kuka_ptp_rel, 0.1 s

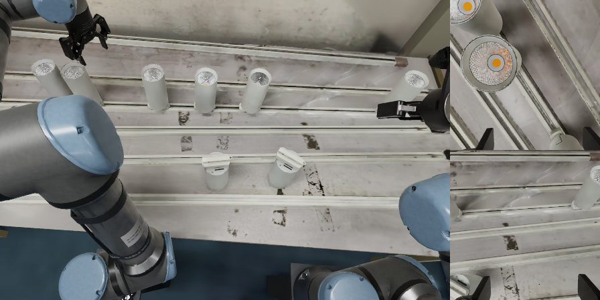R joints -73 -53 -112 -78 81 16, 370 -374 413, 47 -3 -88, -2 -100 2, 88. L joints -68 -109 -77 -84 94 -38, 627 433 259, -3 7 -100, 86 -50 -6, 88. Camera 35 -9 892, 42 2 -91, 7 -100 2

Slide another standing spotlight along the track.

R: GRIP(87.6)
L: PTP_REL {A1 0.75, A2 -0.09, A3 -0.01, A4 0.15, A5 0.00, A6 0.76}
